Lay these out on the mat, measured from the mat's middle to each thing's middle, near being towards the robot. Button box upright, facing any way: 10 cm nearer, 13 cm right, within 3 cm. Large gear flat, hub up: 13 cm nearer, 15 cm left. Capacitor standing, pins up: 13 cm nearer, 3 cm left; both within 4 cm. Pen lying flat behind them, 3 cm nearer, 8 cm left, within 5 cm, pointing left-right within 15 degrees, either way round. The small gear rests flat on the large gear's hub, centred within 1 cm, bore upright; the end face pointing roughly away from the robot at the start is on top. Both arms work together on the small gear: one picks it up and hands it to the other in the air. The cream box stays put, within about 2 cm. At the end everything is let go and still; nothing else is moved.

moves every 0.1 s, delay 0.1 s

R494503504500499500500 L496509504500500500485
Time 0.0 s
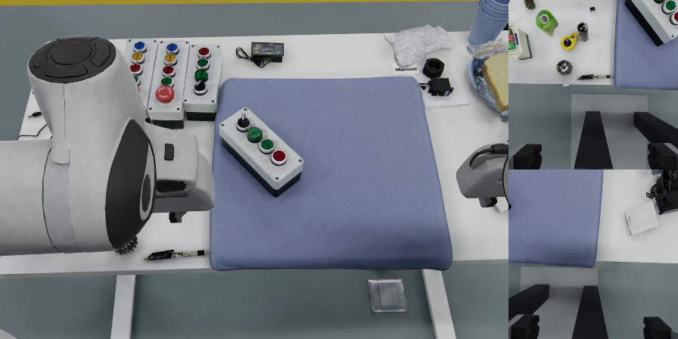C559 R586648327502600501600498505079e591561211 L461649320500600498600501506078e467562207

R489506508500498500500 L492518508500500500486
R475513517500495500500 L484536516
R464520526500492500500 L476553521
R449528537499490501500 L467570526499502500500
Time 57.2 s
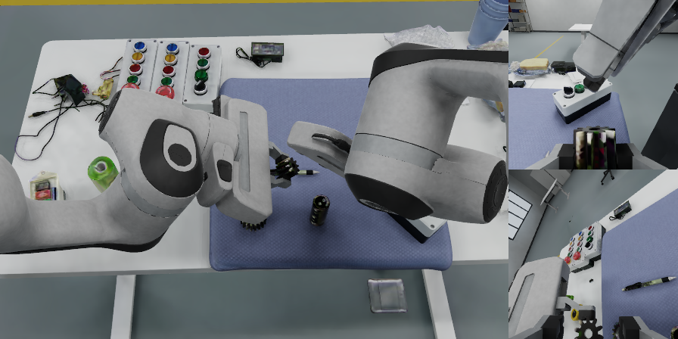C559 R519662355440559555571570502041e579557256 L511672353583555503504499400026e406590271

R498500502 L500499502
hold
hold
hold
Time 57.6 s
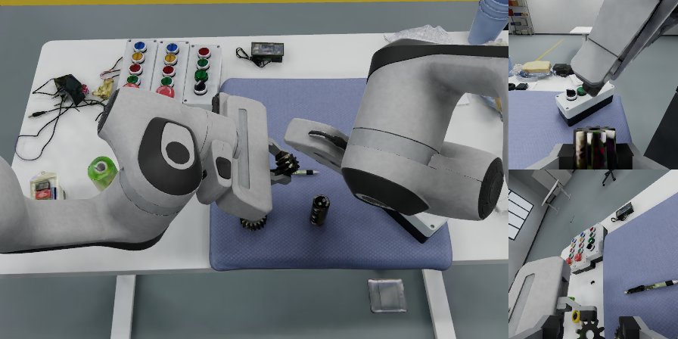C559 R519662356440558555571570502041e579557257 L511671354584554503504499400026e405592271

hold
hold
hold
hold
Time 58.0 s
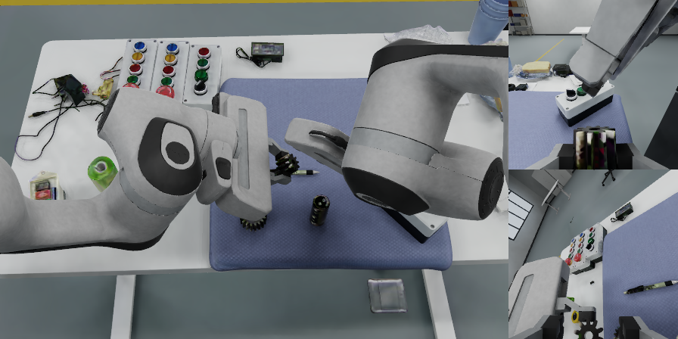C559 R519662356440558555571570502041e579557258 L511671354584554503504500400026e405592271

R493505499
R487509499
R487510500
R487513501
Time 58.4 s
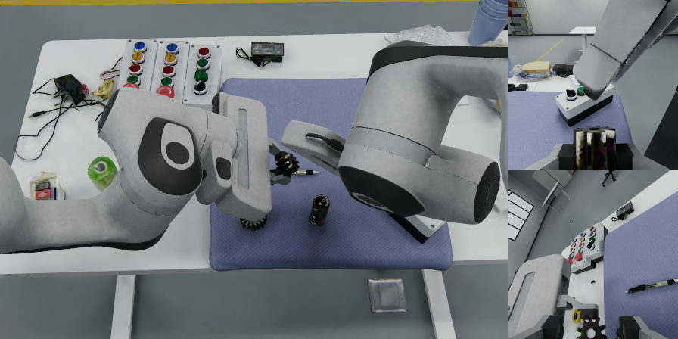C559 R517663355440558556571571502041e579557258 L511672354584554503504500400026e405592271

R488513502
R489512503
R489510503
R491508503
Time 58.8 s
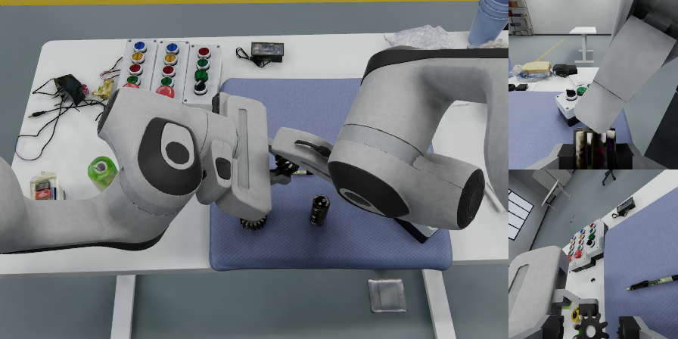C559 R514666355440558555571571502041e578558262 L511672354584554503504500400026e405592271

R492507502
R492507502
R492507501
R493506501
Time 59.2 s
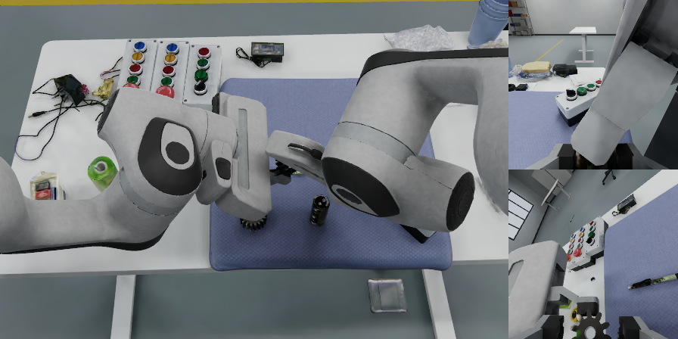C559 R512668355440558555571570502041e577559265 L511672354584554503504500400026e405592271

R495504502
R497502502
R498501502
R498500502
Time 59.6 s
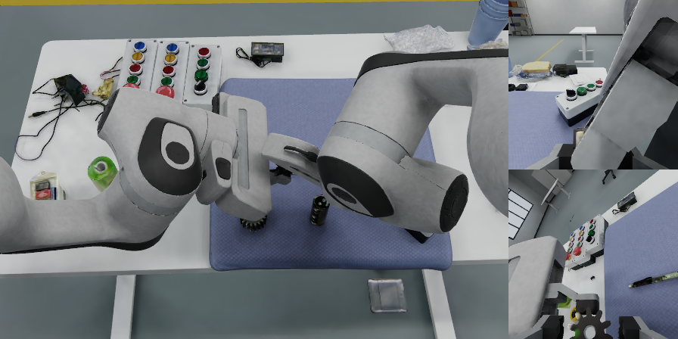C559 R511669355440558555571570502041e576559266 L511672354584554503504500400026e405592271

R498500502
R498500501
R499501501
hold
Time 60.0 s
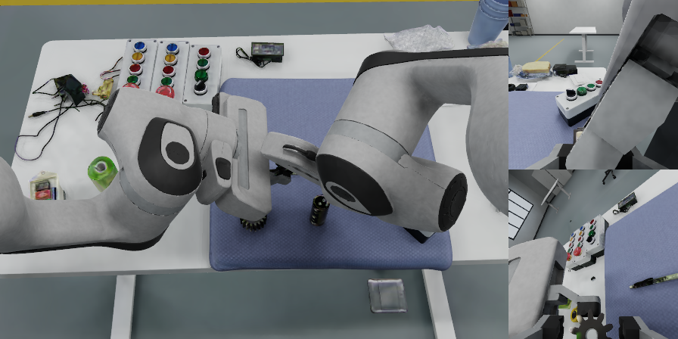C559 R511669356440558555571570502041e576560266 L511672354584554503504500400026e405592271

hold
hold
hold
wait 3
R501499500500500501460
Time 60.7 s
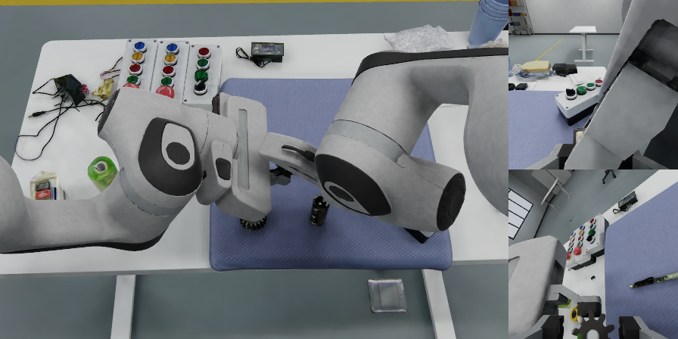C559 R510669355440558555571570502041e576560267 L511672354584555503504500400026e405591271

R501499500500500501460
R500500500500500500475
R500500500500500500475
R500500500500500500475
hold
L500499500499500500520
L500499500499500500520
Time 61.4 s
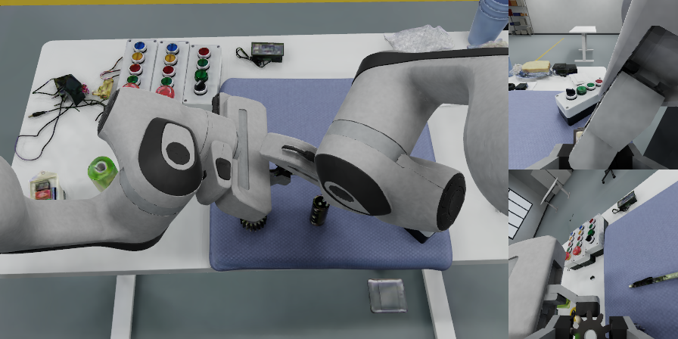C559 R511670355441559555571570502027e576560267 L511672354584555503504500400026e405591271

L500499500499500500520
hold
hold
hold
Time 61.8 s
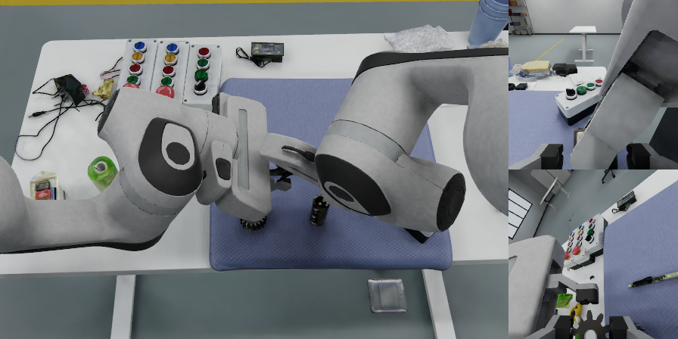C559 R511670355441559555571570502027e576560267 L511672354584555503504500400047e405591270

hold
L492494500
L483488500
L468478499
L455469499
R499507497499490493490 L448465498
R498514493499481486490 L446464498
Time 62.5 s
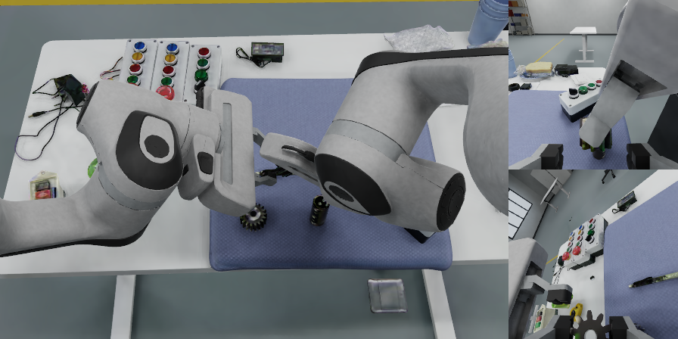C559 R511670355440560554572569504027e576560267 L501665354584554504504500400047e403589262

R496521491499474481490 L452467497
R495525490499471479490 L458471498
R495527490502470479490 L467476498
R496528489504470479490 L473480499
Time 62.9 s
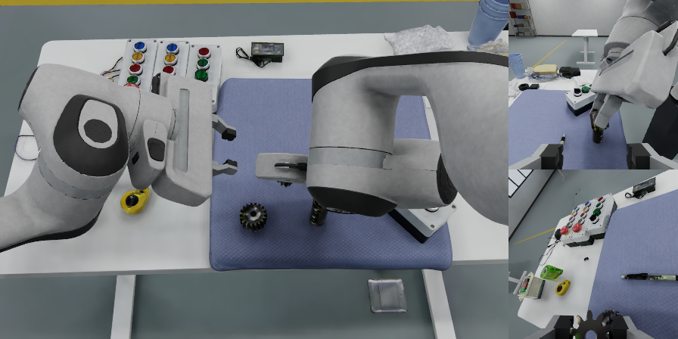C559 R510676353441571538581551529027e574561270 L488657353585553504505499400047e402586251

R497529488507470479490 L482486499
R498529486509470479490 L489491499
R497530485512469481490 L493494499
R497530484514468482490 L494495499
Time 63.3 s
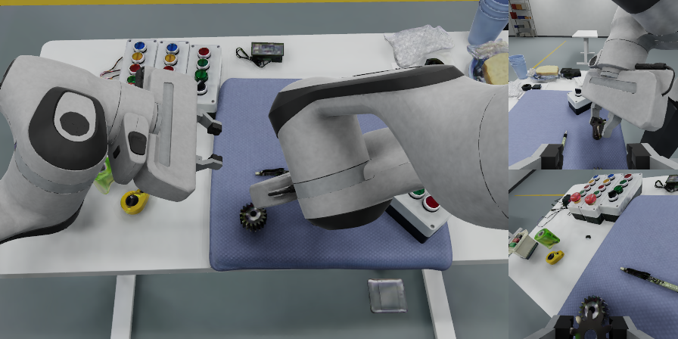C559 R509682351446579529577533554027e572563274 L485655353585553504505499400047e402586247

R497529484517468484490 L494496499
R497528487518469486490 L494496499
R497524491516474490490 L494496500
R498519495513480492490 L495496500
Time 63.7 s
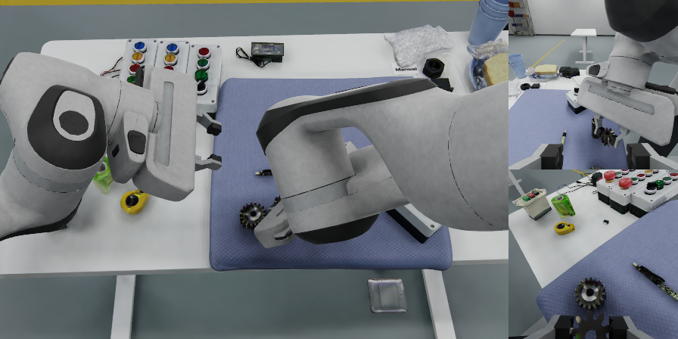C559 R508691346449582526556509582027e569566278 L485654353584555503504499400047e402586247

R498512499509488495490 L497498500
R498507501505493497490
R498503501502497499490
R499502501
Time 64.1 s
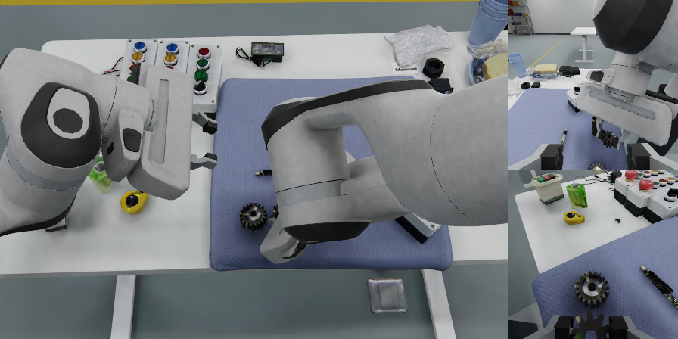C559 R508693346449582527548501588027e568567280 L484654353583555503504499400047e402586246

hold
R500502500
R499502499
R499501499
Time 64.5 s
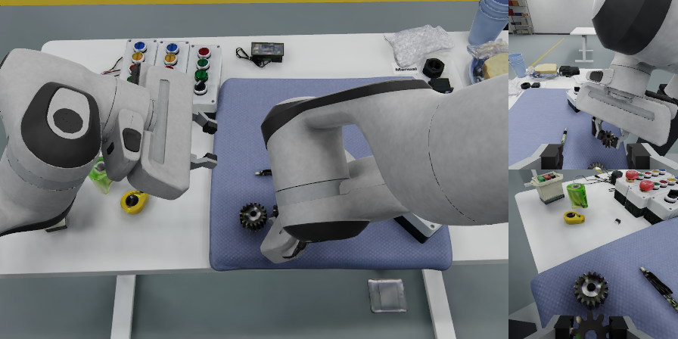C559 R508694346450582527547500588027e567567280 L484654353583555503504499400047e402586246

hold
hold
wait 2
R491503505
R482505510
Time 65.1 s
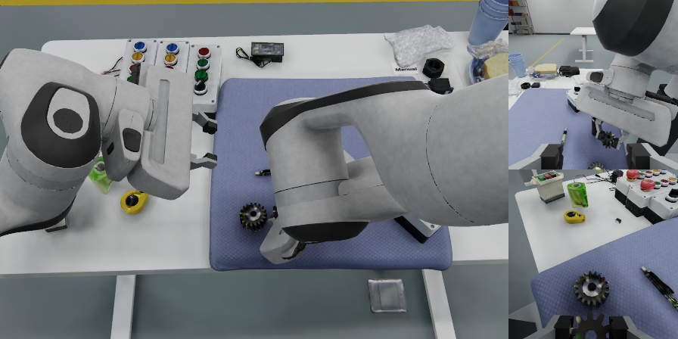C559 R508694346450582527547500588027e567568280 L484654353583555503504499400047e402586246

R473509515
R471511516
R478511514
R484513512
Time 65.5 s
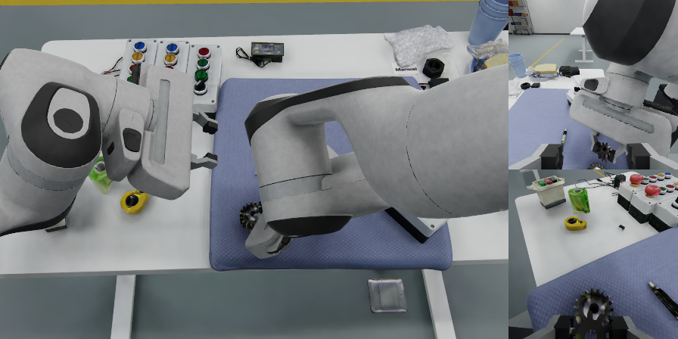C559 R501695349448581527546501589027e564570283 L484654353584555503504499400047e402586246

R488514510
R492511508
R495512506
R497511504
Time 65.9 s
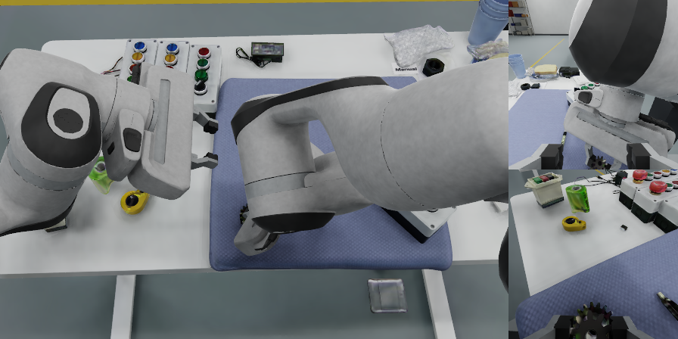C559 R497699351448581526547501588027e561574287 L484654353584554503504499400047e402586246

R498510503
R498508503
R498508502
R499508502
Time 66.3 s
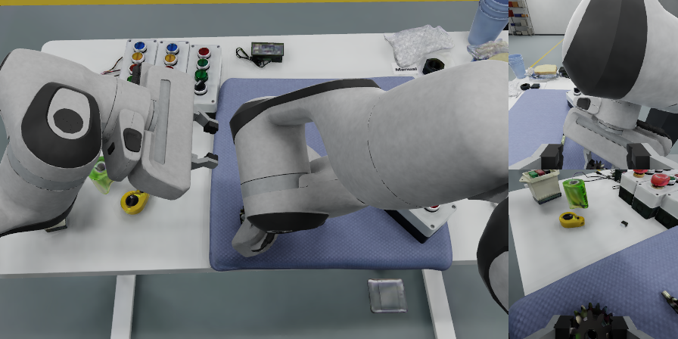C559 R496702352449582526547501588027e559576289 L484654353584554503503499400047e402586246

R499508502
R499506501
R499504501
R498501501
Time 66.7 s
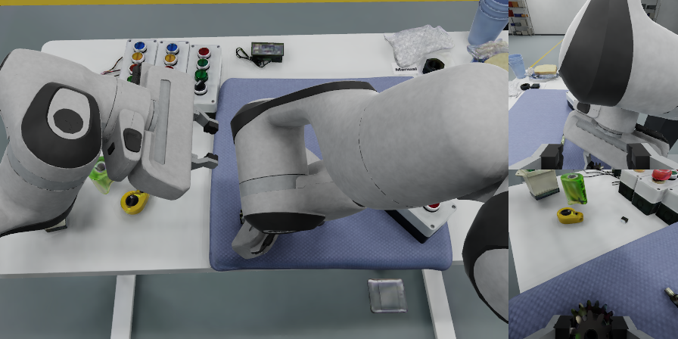C559 R496705352450582527548501588027e557578289 L484654353584554503504499400047e401586246

R498500501
hold
hold
hold
R499500500500499500525
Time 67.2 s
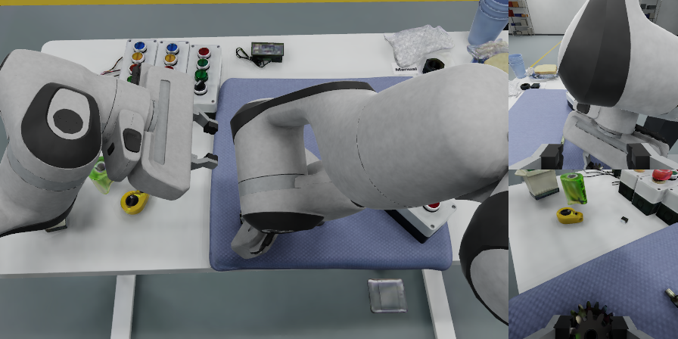C559 R496705352450582527548500588027e557578290 L484654353584554503504499400047e401586246

R500500500500499500525
R500500500500500500524
hold
hold
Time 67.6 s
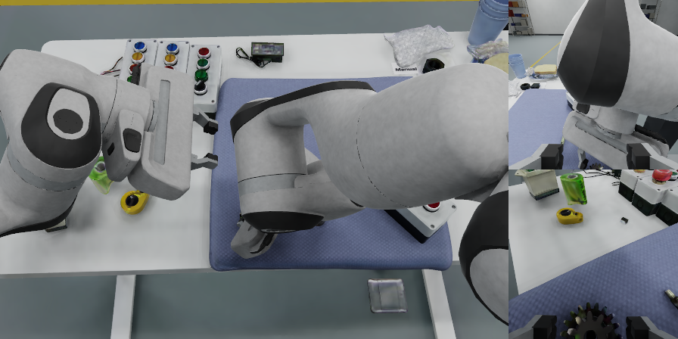C559 R496705352450582527547500588051e557578290 L484654353584554503504499400047e401586246

hold
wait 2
R502488498
R504476497
R511457493
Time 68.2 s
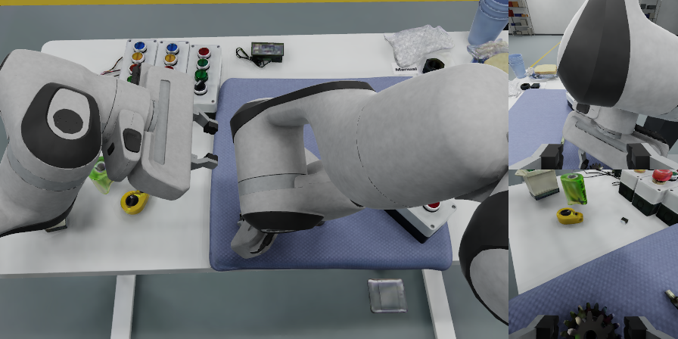C559 R496704352449582527547500588049e558577289 L484654353584554503504499400047e401586246

R520439488
R532431481
R541430474
R544438470
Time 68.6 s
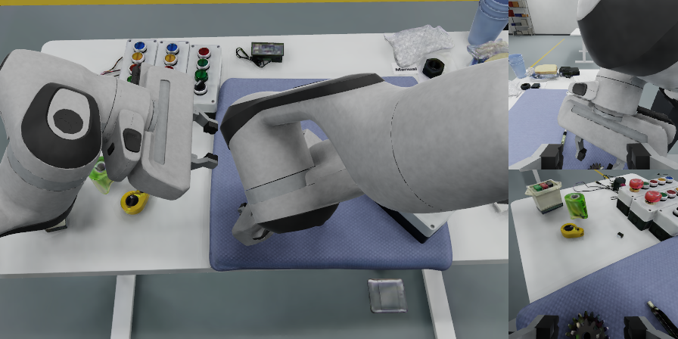C559 R498689353449581527546500589049e565569281 L484654353584554503504499400047e401586246

R542447467
R537459469
R532467472
R524479478
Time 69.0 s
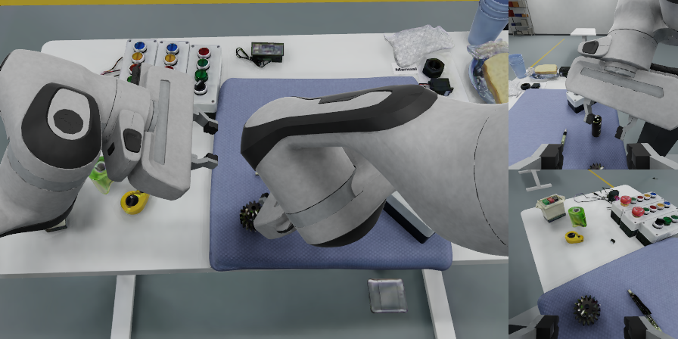C559 R506676349449581528547499588049e572561268 L484654353584554503504499400047e401586246

R518488483
R514495487
R511498490
R510499492
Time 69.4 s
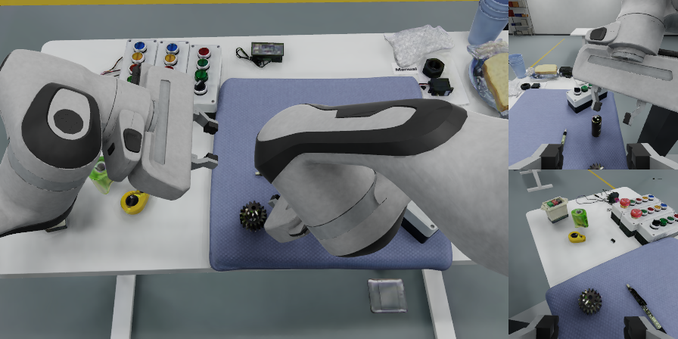C559 R509673345449582527547499588049e575558261 L484654353584555503504499400047e401586246

R508498493
R504497495
R501497497
R499498498
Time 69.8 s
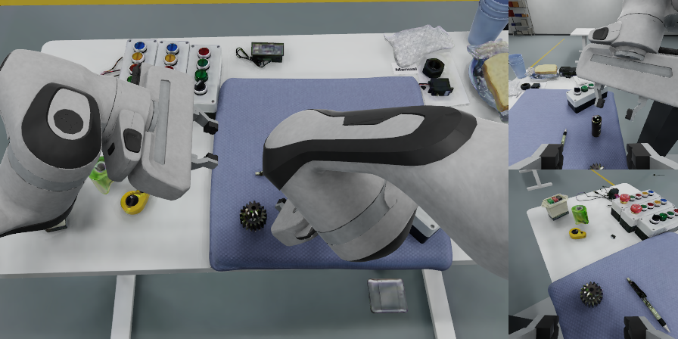C559 R511672344450582527547500588049e575558260 L484654353584554503504499400047e401586246

R499499500
hold
R500501502
R500501502
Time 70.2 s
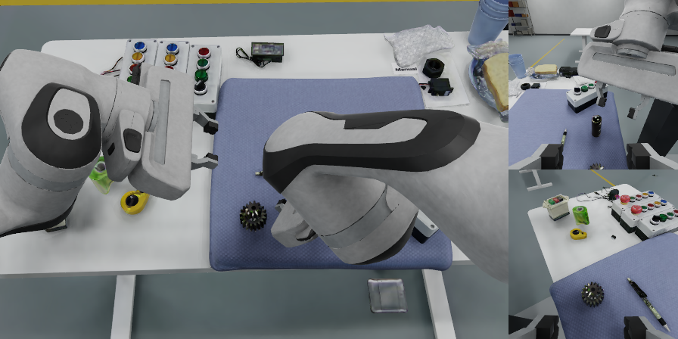C559 R512672343450582527548501588049e576558259 L484654353584555503504499400047e401586246

R499501502
R499501501
R499501501
R499501501
R499501501
R499501501
R499501501
R499501501
R499501501
R499501501
R499501501
R499501501
hold
hold
hold
R499500502
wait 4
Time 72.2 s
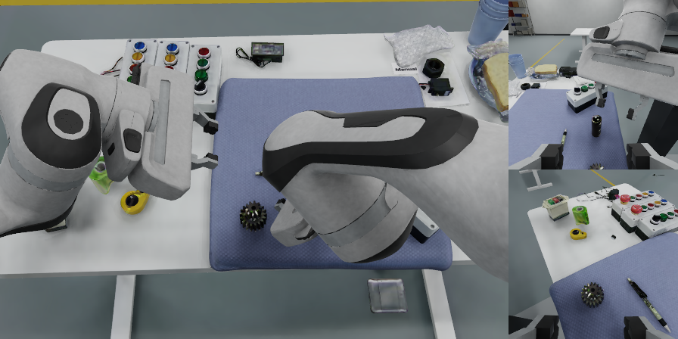C559 R511672344449582527548501588049e576558259 L484654353584555503504499400047e401586246

hold
hold
hold
hold
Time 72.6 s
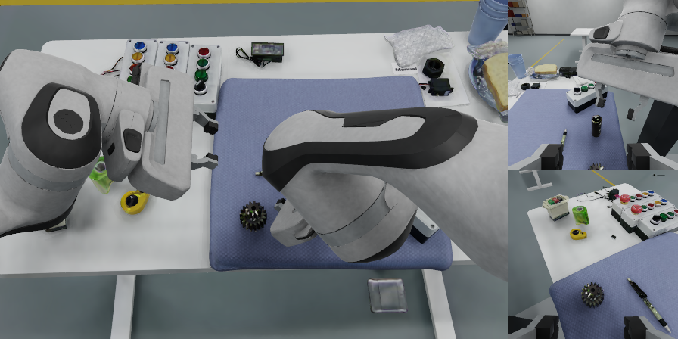C559 R511672344449582527548501588049e576558259 L484654353584555503504499400047e401586246

done
